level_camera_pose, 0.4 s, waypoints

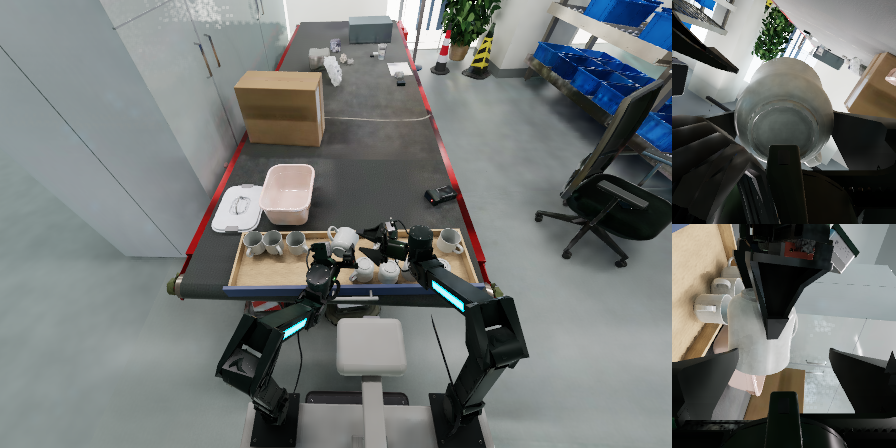R 60 680 489, -91 13 39, -13 -99 1, 88. L -1 714 491, 38 8 92, -84 46 30, 74. Camera 959, -2 77 64, 100 3 0
R515670372409513539487401501088 L500678373538508592416546530074

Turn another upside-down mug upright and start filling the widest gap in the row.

R514669373409512540487401500088 L499672373531496595419551529033
